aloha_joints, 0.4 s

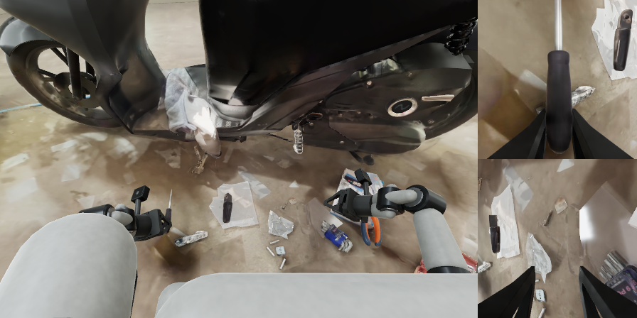R joints 14 23 16 -107 48 71 -15, 470 -227 124, 46 54 -71, -6 -78 -63, 39. L joints 24 23 23 -117 27 72 -26, 416 281 99, 44 -39 -81, 5 -89 46, 21. Torso joints 26. Base. Camera 63 60 752, 70 0 -72, 0 -100 0
[0.413, 0.400, 0.395, -2.050, 0.477, 1.257, -0.455, 0.23, 0.240, 0.398, 0.283, -1.863, 0.830, 1.233, -0.254, 0.43, 0.026, 0.000, 0.000, 0.000]

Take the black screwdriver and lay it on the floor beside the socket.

[0.413, 0.411, 0.397, -2.049, 0.386, 1.231, -0.342, 0.15, 0.230, 0.406, 0.295, -1.869, 0.787, 1.247, -0.119, 0.45, 0.026, 0.000, 0.000, 0.000]
